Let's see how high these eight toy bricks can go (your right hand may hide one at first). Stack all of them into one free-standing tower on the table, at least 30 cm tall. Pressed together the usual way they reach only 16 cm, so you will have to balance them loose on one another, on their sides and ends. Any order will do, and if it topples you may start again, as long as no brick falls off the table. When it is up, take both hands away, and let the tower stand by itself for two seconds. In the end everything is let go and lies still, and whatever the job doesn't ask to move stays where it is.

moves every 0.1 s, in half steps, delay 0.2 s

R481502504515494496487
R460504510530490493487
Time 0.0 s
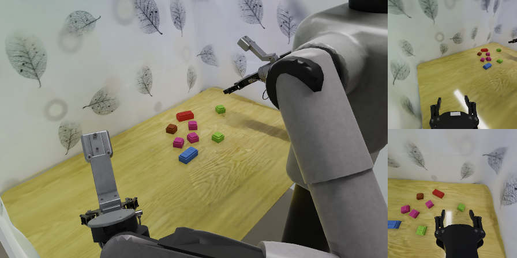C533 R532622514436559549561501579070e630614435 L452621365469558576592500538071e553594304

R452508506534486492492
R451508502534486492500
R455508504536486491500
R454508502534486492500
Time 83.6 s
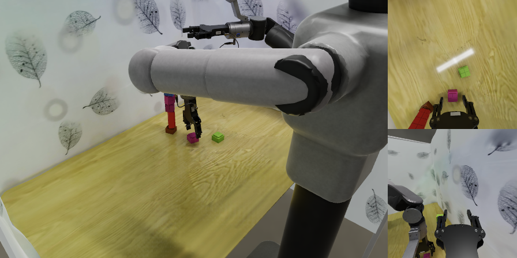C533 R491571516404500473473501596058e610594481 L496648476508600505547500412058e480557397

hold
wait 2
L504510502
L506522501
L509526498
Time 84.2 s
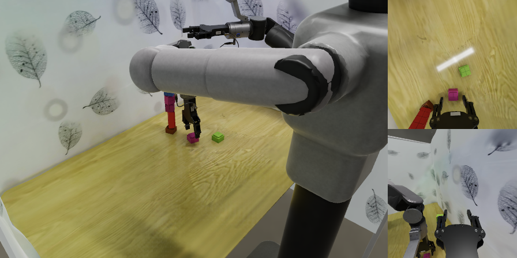C533 R491571516404500473473501596058e610594481 L496648477508600504547500412058e480557397

L505526496
L503526498
L502524499
L502514499500500500468e504496505
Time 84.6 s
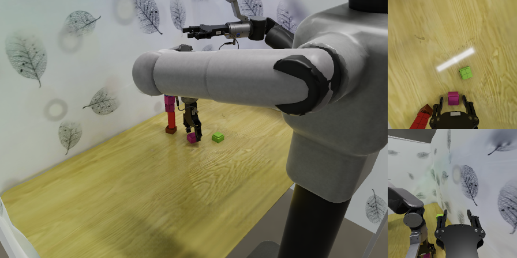C533 R491571516404500473473501596058e610594481 L497653477508600505547500412058e481559398

L502506499500500500468e501492504
L497500500500502500479
L500500500500502500495
L499500498500500500495
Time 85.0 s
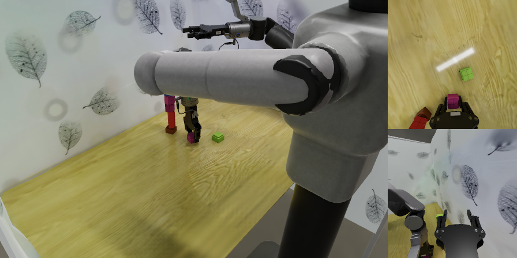C533 R491571516404500473473501596058e610594481 L498655477508600505547500412031e482559398

L499500498500500500495
L500488500500500500505
L497476500
L497458500
L498446501
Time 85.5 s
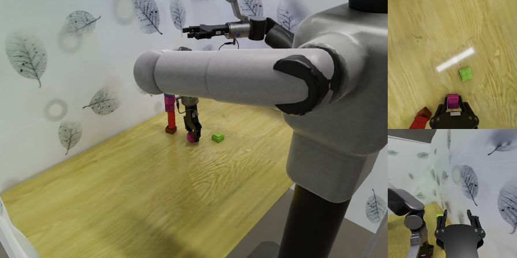C533 R491571516404500473473501596058e610594481 L498653477508600504547500412031e481558398

L500464503
L500486503
hold
hold
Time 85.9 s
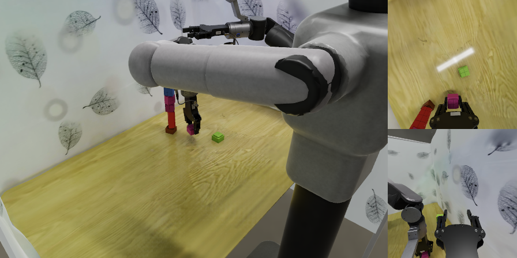C533 R491571516404500473473501596058e610594481 L497646477508600505547500412031e479554397

L518482497508504487500
L537464492518508474500
L530454493523504470500
L524456492521500469500
L512456493523498467500
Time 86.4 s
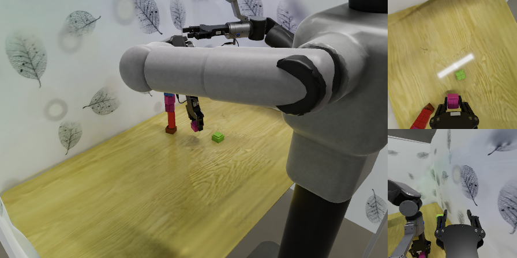C533 R491571516404500473473501596058e610594481 L503640476522596514544503410031e475555389

L505456494523496467500
L500456493523492470500e478512434
L498456494523492470500
L494456492521492472500
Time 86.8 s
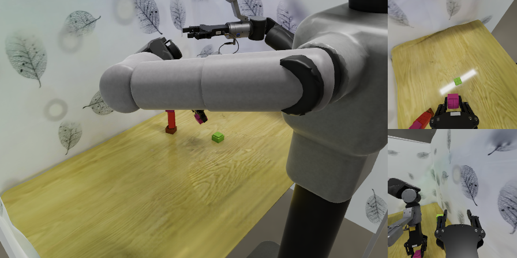C533 R491571516404500473473501596058e610594481 L505631476541587528547507412031e469557377

L490458493521490472500
L490458493523488470500
L487458492523486470500
L484458492521486472500
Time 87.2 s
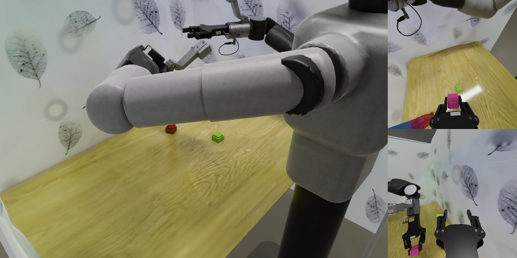C533 R491571516404500473473501596058e610594481 L504621475555571544554511416031e467560365

L482458493521486472500
L481460492521486472500
L482460489521486472500
L482460489521484474500
